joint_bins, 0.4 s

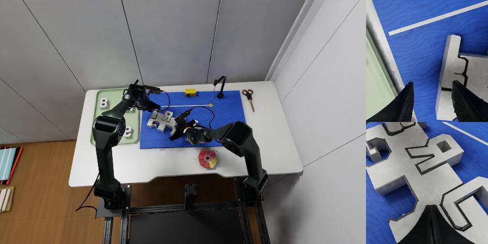R joints 47 119 -53 32 -18 -23, 341 19 52, 59 44 -68, 60 -80 0, 0. L joints -16 122 -92 0 53 0, 439 169 90, 17 -6 -98, -29 -96 1, 37. Camera -169 14 1057, 47 -3 -88, -6 -100 0

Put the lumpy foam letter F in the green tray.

128 128 128 126 129 130 0 123 146 101 127 135 138 91
